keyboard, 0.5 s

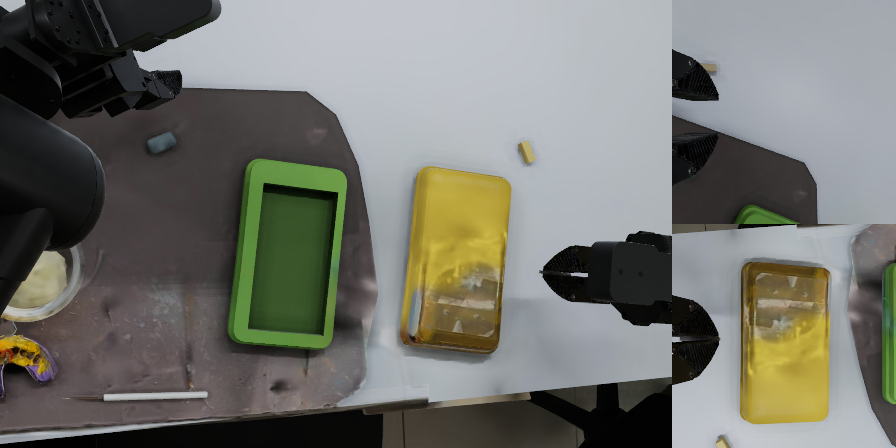R 457 780 -20, -23 97 2, 9 0 100, 2. L 44 780 178, 45 87 20, 40 0 -92, 28. Camera 858, 27 96 4, 96 -27 0

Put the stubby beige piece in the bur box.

R> a56 w3 x2 L> a8 f14 w42 z4
